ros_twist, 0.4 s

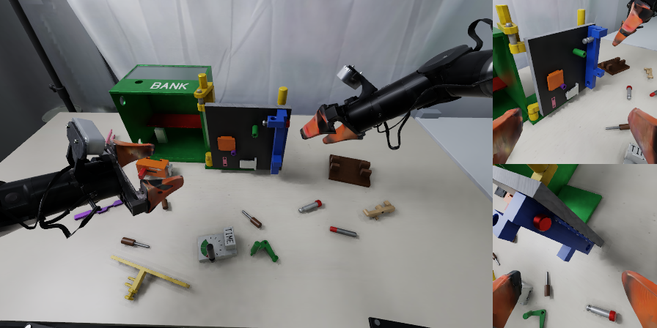R 380 -174 186, 27 65 -71, 46 -74 -49, 99. L 277 145 194, 63 -73 -26, -76 -65 -2, 100. Camera -14 -12 481, 72 0 -70, 0 -100 0

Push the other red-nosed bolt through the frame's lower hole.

right_twist: {linear: {x: -0.024, y: -0.011, z: -0.050}, angular: {x: -0.26, y: -0.15, z: 0.64}}
right_gripper: {position: 0.100}
left_twist: {linear: {x: 0.000, y: 0.000, z: 0.000}, angular: {x: 0.00, y: 0.00, z: 0.00}}
left_gripper: {position: 0.100}
